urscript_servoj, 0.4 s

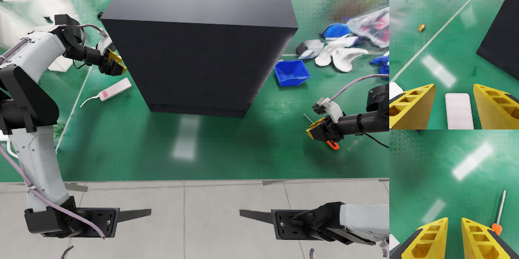R joints -27 94 57 -48 -27 -65, 296 -414 69, 28 38 -88, 65 -75 -11, 18. L joints 7 146 135 -54 41 55, 586 318 101, 40 -61 -68, -84 -55 -1, 56. Camera 53 -1 563, 44 1 -90, 1 -100 -1
servoj([-0.4634, 1.6402, 1.0015, -0.8393, -0.4703, -1.1291]) # right
rq_move(205) # right
servoj([0.1276, 2.5495, 2.3558, -0.9358, 0.7242, 0.9561]) # left
rq_move(104) # left

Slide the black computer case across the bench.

servoj([-0.4348, 1.6132, 0.9555, -0.7704, -0.6238, -1.1451]) # right
rq_move(212) # right
servoj([0.1356, 2.5859, 2.3367, -0.8411, 0.8740, 0.9100]) # left
rq_move(154) # left
